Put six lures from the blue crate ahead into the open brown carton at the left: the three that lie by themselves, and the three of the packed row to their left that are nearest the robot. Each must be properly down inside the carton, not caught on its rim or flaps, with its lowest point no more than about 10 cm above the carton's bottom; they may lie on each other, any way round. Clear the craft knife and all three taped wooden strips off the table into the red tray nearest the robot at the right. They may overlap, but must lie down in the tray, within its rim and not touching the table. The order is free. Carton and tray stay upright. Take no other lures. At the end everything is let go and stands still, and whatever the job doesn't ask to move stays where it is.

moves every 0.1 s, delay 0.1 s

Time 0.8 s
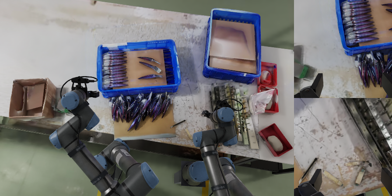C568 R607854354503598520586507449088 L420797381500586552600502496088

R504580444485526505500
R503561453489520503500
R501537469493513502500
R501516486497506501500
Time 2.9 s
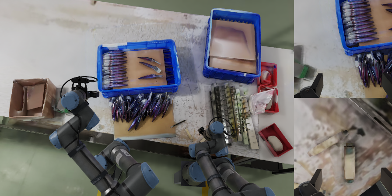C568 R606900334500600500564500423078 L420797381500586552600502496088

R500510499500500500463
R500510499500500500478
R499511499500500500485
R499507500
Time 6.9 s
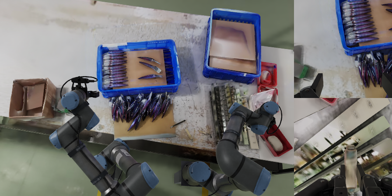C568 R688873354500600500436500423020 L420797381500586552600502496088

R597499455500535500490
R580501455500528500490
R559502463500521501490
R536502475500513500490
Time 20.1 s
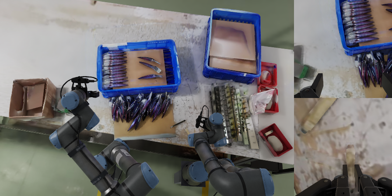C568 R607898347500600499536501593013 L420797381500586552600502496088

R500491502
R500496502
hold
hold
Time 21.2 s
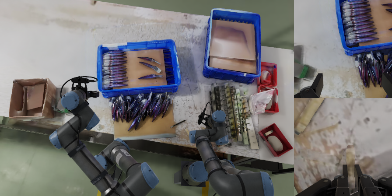C568 R611894351500600500549500587013 L420797381500586552600502496088

R554483531500541500490
R568483531499547500490
R581484527499551500490
R593485521500555500490
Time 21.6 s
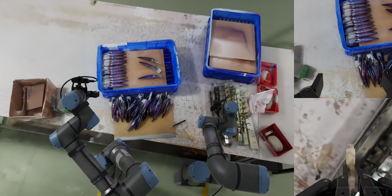C568 R635887364500600500590500543013 L420797381500586552600502496088

R603488512500556500490
R609492501500557500490
R611496490500556500490
R611499478500554500490
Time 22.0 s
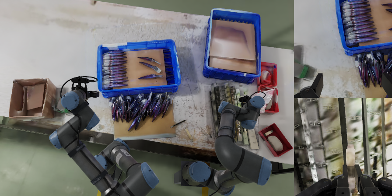C568 R669883367500600500598500482013 L420797381500586552600502496088

R606502469500550500490
R597504461499546501490
R583505459500540501490
R568505461500533500490
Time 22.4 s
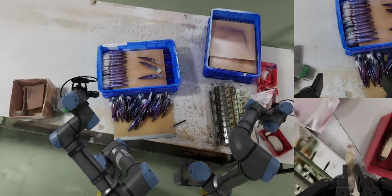C568 R707884356500600500569500427013 L420797381500586552600502496088

R550505468500525500490
R531504479499515500490
R513502490499507500490
R503501497
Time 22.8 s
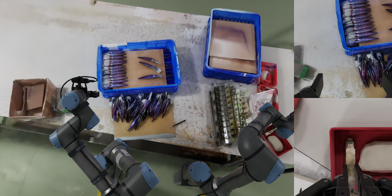C568 R724885346500600500545500411013 L420797381500586552600502496088

hold
hold
hold
R500517500
R500546500
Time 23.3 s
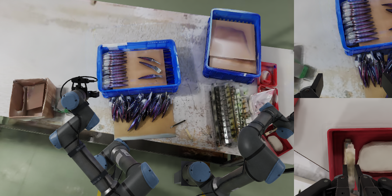C568 R725885346500600500544500410013 L420797381500586552600502496088

R499559499
R499539499
R499512500
hold
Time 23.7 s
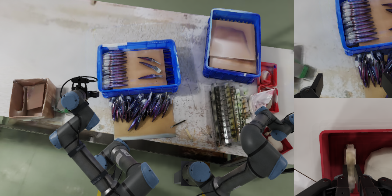C568 R725901346500600500544500410013 L420797381500586552600502496088

hold
hold
R500500500500500500514
R500499500500500500508
R500493500500500500508
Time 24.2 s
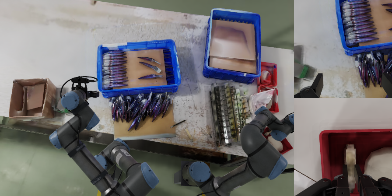C568 R725901346500600500544500410021 L420797381500586552600502496088

R500487500
R500483500501500500514
R501485500501500500515
R501486500501500500514
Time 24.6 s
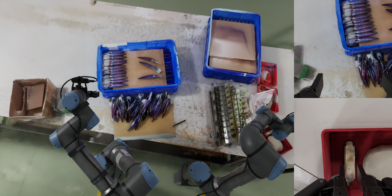C568 R724896346500600500544500410034 L420797381500586552600502496088

R501485501
R500485501
R500485501
R500486501
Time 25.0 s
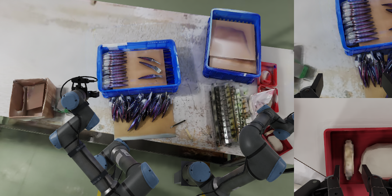C568 R724892346500600500544500410036 L420797381500586552600502496088

R500486501
R501490501
R501495501
hold
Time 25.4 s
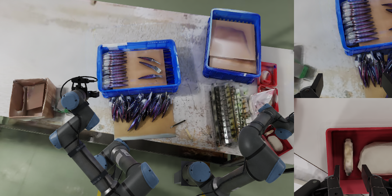C568 R725888346500600500544500410036 L420797381500586552600502496088

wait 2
R496498504500499500500
R484495514500495500500
R466490528500491500500
R445486540500486500500
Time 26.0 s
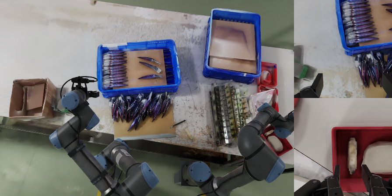C568 R721887349500600500547500412036 L420797381500586552600502496088

R427482549500482500500
R410481552500478500500
R396480550500475500500
R384482542500472500500
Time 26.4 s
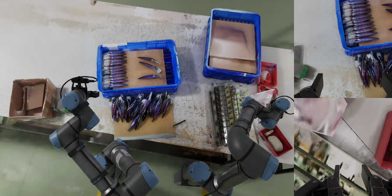C568 R689880368500600500569500428036 L420797381500586552600502496088

R376484532500470500500
R371488518500468500500
R373491504500468500500
R377496490500467500500
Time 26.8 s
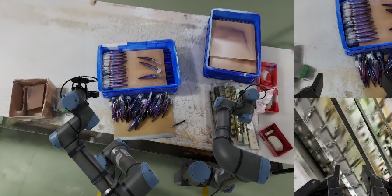C568 R649875376500600500590500455036 L420797381500586552600502496088

R388501478500467500500
R398506468500467500500
R412510461500469500500
R425513457500471500500
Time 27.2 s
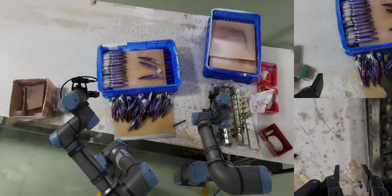C568 R608876368500600500600500496036 L420797381500586552600502496088

R439516456499473500500
R451516459499475500500
R463516464500479500500
R473515470500483500500
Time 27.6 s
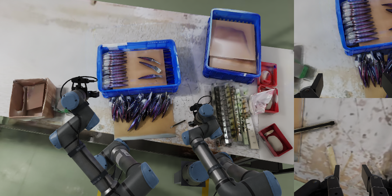C568 R586881352500600500596500529036 L420797381500586552600502496088

R482512477500487500500
R490508486500492500500
R497504494500496500500
R500502498
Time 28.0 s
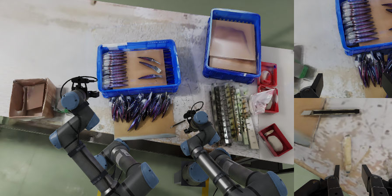C568 R580885345500600500590500543036 L420797381500586552600502496088

hold
hold
hold
R499505501
R498518502
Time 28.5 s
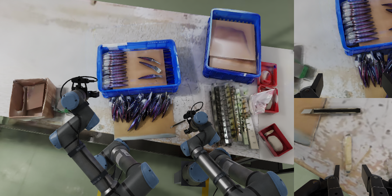C568 R580885344500600500590500544036 L420797381500586552600502496088

R498534502
R500543499
R502540496
R502528496
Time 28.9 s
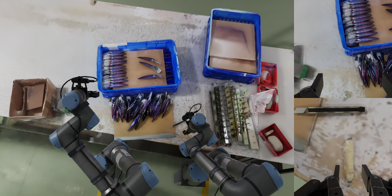C568 R580898345500600500590500544036 L420797381500586552600502496088

R501514497
R500504499
hold
hold
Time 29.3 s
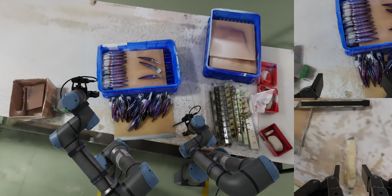C568 R580902344500600500590500544036 L420797381500586552600502496088

hold
R501502500
R500504501
R500505501
R500504501
R500503500
R500503500
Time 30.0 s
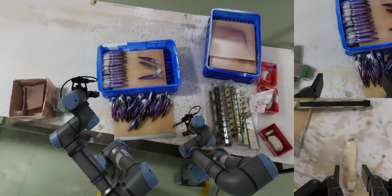C568 R580903344500600500590500544036 L420797381500586552600502496088

R500503500
R501503500
R501503500
R500504500
